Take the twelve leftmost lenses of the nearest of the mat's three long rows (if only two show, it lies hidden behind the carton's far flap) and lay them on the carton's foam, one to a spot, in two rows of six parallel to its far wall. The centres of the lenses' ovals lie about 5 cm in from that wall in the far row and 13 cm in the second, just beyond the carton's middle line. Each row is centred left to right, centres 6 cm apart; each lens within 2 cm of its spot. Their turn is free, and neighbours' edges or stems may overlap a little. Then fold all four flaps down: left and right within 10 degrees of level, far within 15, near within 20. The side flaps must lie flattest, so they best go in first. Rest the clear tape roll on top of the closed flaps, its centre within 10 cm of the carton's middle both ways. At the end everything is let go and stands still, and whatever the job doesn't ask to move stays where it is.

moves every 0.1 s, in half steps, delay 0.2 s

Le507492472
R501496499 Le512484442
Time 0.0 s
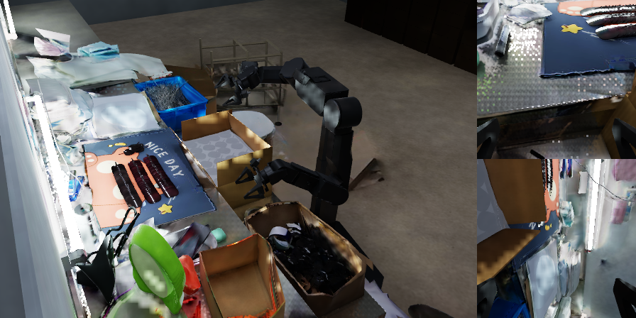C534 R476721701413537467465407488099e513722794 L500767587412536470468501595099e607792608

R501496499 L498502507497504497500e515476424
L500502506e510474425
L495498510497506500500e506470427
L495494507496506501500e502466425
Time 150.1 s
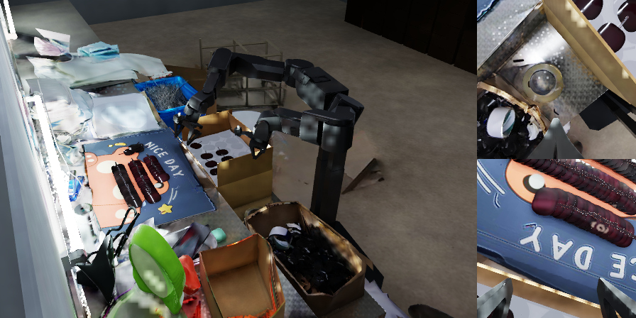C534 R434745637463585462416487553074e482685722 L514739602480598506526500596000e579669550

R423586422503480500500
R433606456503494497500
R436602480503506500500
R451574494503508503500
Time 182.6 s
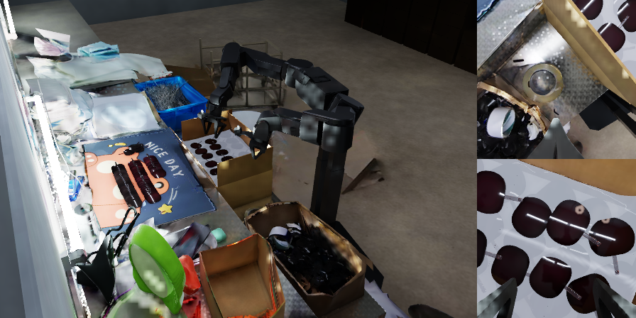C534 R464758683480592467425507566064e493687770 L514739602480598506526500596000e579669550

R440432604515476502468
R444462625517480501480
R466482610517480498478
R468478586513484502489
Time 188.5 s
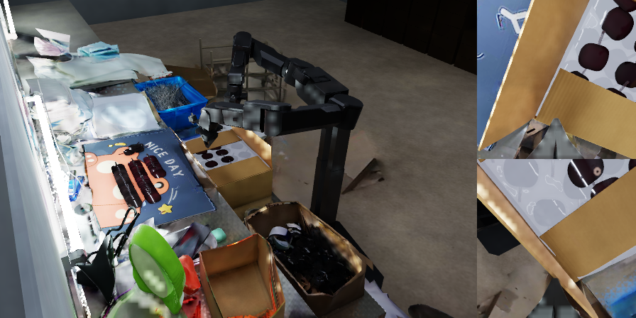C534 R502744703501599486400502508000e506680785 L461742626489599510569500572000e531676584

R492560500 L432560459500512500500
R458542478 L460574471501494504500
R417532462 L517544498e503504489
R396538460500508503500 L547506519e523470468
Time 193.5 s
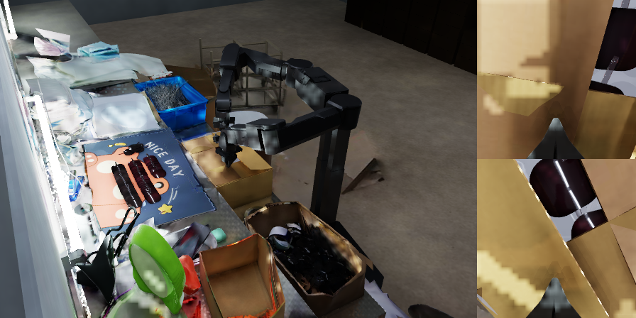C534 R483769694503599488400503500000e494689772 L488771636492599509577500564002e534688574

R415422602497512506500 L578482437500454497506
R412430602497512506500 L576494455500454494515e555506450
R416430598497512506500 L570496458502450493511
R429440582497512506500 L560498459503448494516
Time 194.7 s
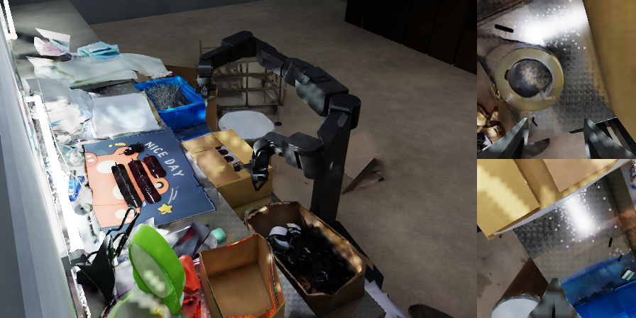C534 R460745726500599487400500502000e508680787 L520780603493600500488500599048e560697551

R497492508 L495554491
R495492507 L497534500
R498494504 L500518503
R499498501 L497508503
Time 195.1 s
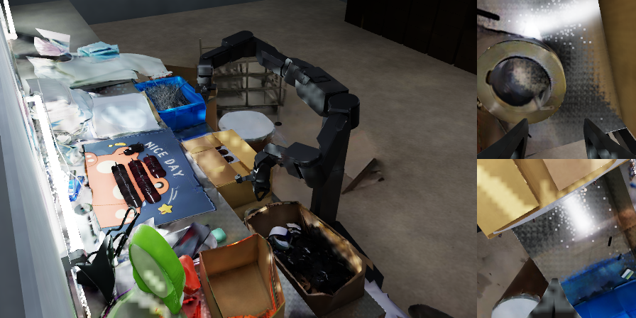C534 R459744727499599487400500503000e509680788 L520790602494600500486499599048e560705550

L496508501
L496508501
L496508501
L499506501
L500504500
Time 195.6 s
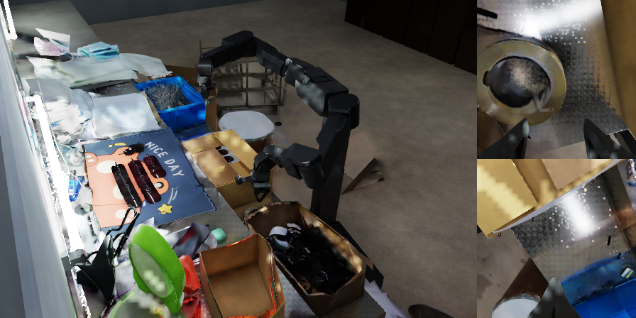C534 R459744727499599487400500503000e509680788 L519790602494600500487499599048e559706551

hold
hold
hold
hold
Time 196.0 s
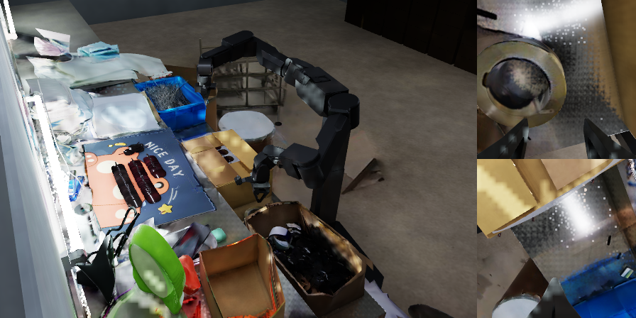C534 R459744727499599486400500503000e509680788 L519790602494600500487499599048e558707551

L500520503
L498540504
L503562503
L501568499
L502558496
L500546497
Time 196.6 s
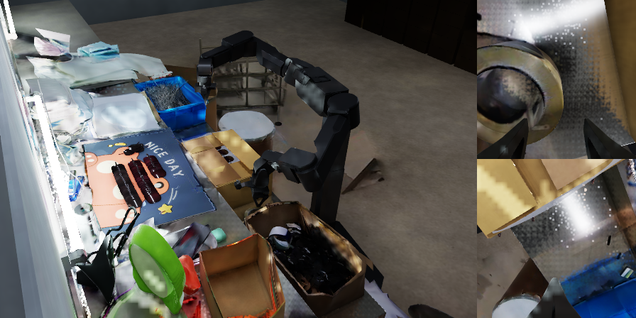C534 R459744727499599486400500503000e509680788 L519801603494600500487499599048e557712553

L496532496
L497528497
L500516497500498500460
L500506500500498500460
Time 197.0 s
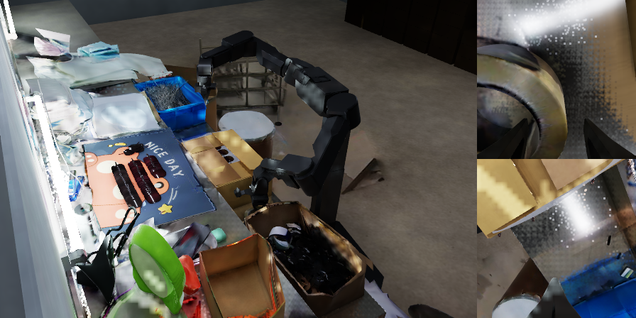C534 R459744727499599486400500503000e509680788 L519808603494600500487499599048e556717554

L499500499500500500474
L500498500500500500487
L499498499500500500486
L500498500500500500486
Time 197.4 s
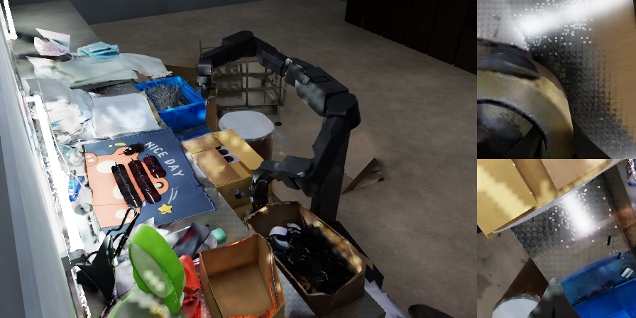C534 R459744727499599486400500503000e509680788 L519809603494600500487499599022e556718554

hold
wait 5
L500470500
L500444500
L494394503
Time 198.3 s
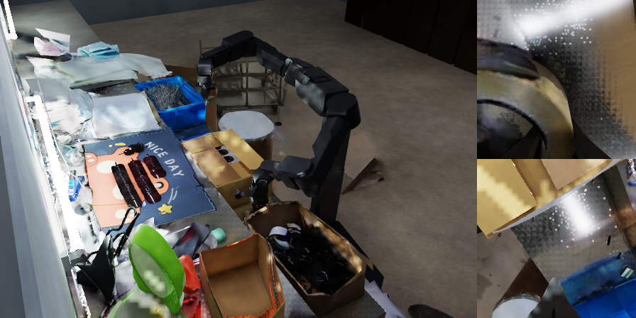C534 R459744727499599486400500503000e509680788 L519809602496600499486500599022e556716554

L491358502503500506490
L489338500502500509490
L491332487500496508490
L489332483498496510490
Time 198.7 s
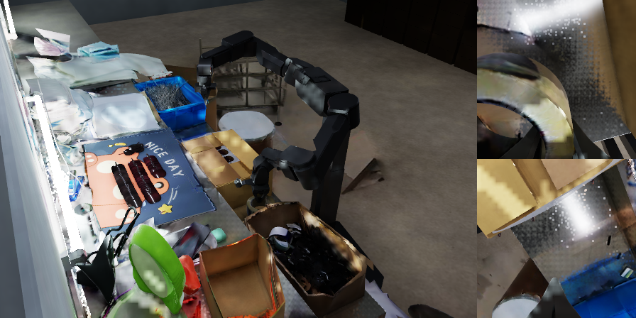C534 R459744727499599486400500503000e509680788 L520788605498600500489499599023e557704552

L491338490500498508490
L470380550502500509490
L446418595501500510490
L433464643503512506490
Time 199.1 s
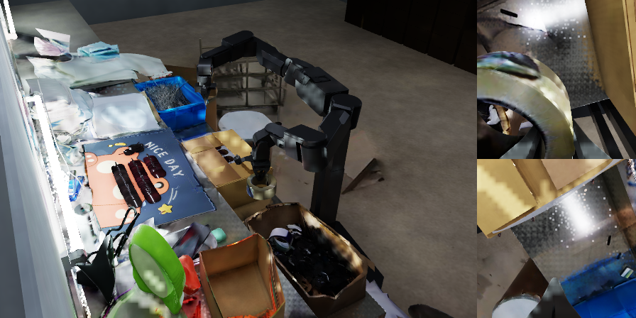C534 R459744727499599486400500503000e509680788 L518759603496600498481501598023e557687555

L426486644504508504490
L428498637
L426496636
L425492640e408524625
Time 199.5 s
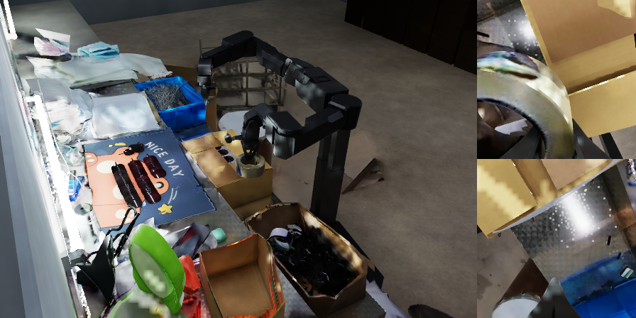C534 R459744727499599486400500503000e509680788 L506755631495600498488501599023e537687572

L423492638e422518628
L423496635
L424492633
L435520601501494501490
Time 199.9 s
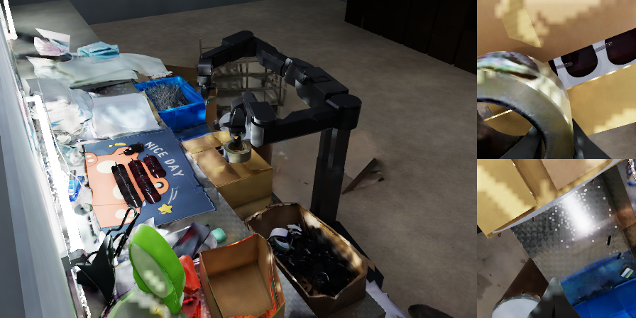C534 R459744727499599486400500503000e509680788 L493755659496600499489501599023e521691596

L449550571500494503490
L475568526500494500490
L490570501500494497490
L494544497
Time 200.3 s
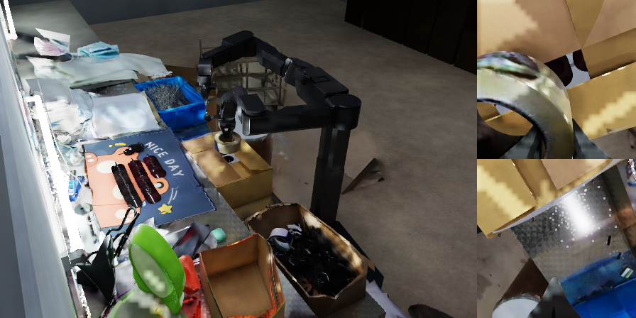C534 R459744727499599486400500503000e509680788 L484763675494600500488500599023e514695613

L494528497
L493508498
L493504498
L494504497501498501524
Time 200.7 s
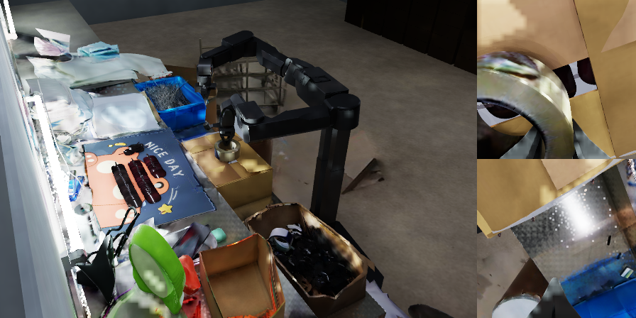C534 R459744727499599486400500503000e509680788 L484769675495600500487500599023e514702614

L496504498501498501524
L496504498500498500519
L496502498
L496502498
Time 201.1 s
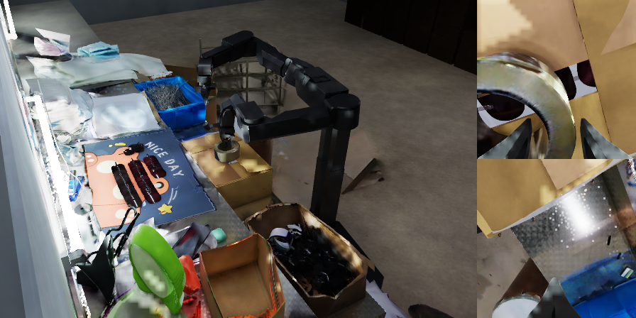C534 R459744727499599486400500503000e509680788 L484769675495600500487500599045e514702614

hold
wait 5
L501476501
L501452501
L511420479
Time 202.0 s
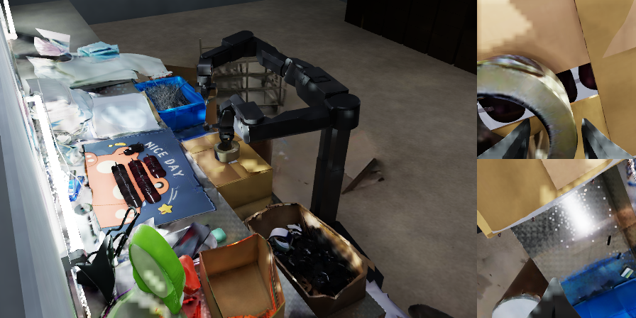C534 R459744727499599486400500503000e509680788 L484769674496600499486500599045e514700613

L520394460
L545414418
L559444384
L576462373
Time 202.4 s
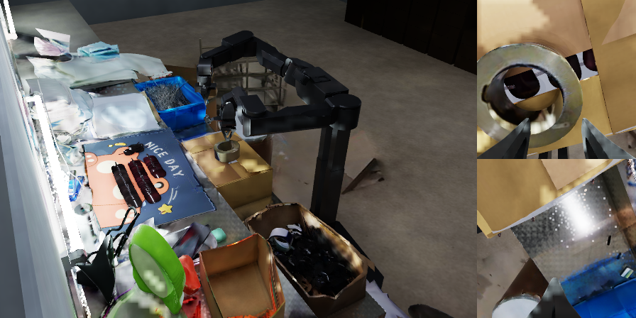C534 R459744727499599486400500503000e509680788 L487754667493600498485501599045e517692605

L580462380
L576454384501506501500
L573454381
L572458383
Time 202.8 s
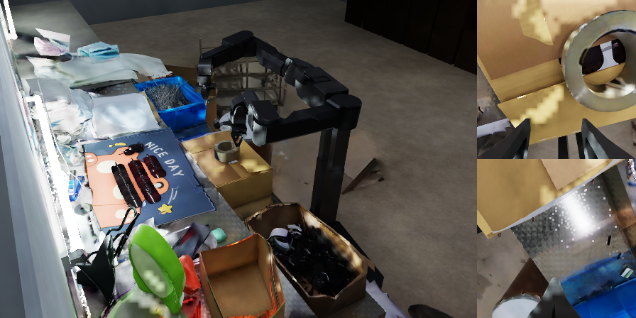C534 R459744727499599486400500503000e509680788 L501748640495600500485500599045e532685579

L571462388
L562472408
L554478423e586476440
L543484447
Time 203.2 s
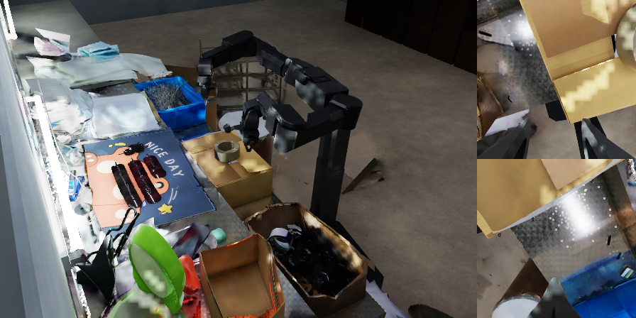C534 R459744727499599486400500503000e509680788 L512742620495600500486499599045e548679563

L533486453
L524488473
L515492486
L510496496
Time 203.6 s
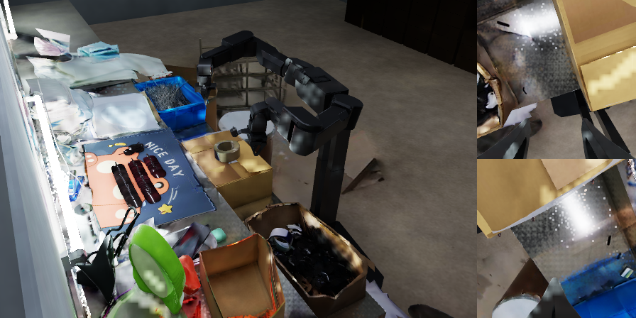C534 R459744727499599486400500503000e509680788 L516740613495600500486499599045e557677557

L509496498
L509496498
L509496498
L509496498
L504498496
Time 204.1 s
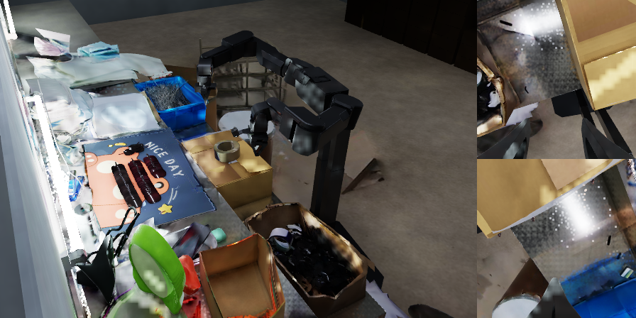C534 R459744727499599486400500503000e509680788 L516740613495600500487499599045e558676556

L503500497
hold
hold
hold
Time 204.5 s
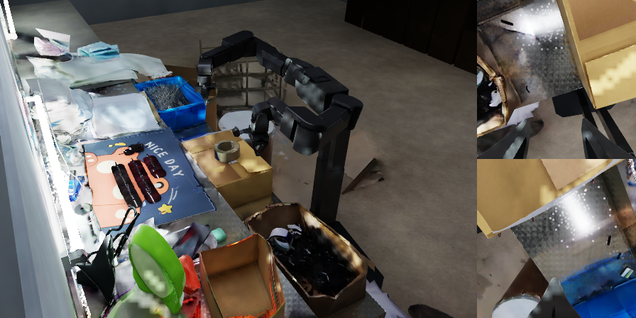C534 R459744727499599486400500503000e509680788 L517739613495600500487500599045e559676556

hold
hold
hold
hold
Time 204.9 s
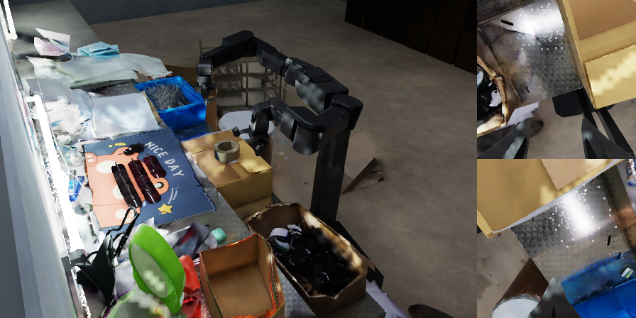C534 R459744727499599486400500503000e509680788 L517739613495600500487500599045e559676556

hold
hold
hold
hold
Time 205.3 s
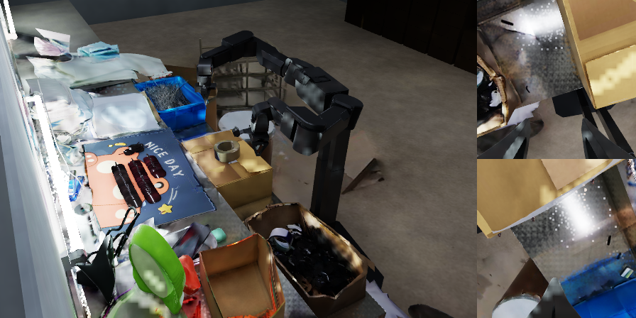C534 R459744727499599486400500503000e509680788 L517739613495600500487500599045e559676556

hold
hold
hold
hold
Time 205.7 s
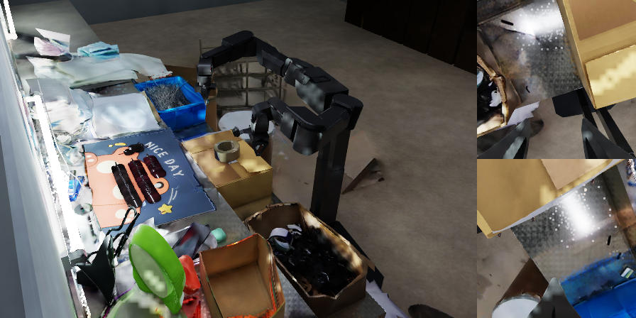C534 R459744727499599486400500503000e509680788 L517739613495600500487500599045e559676556

done
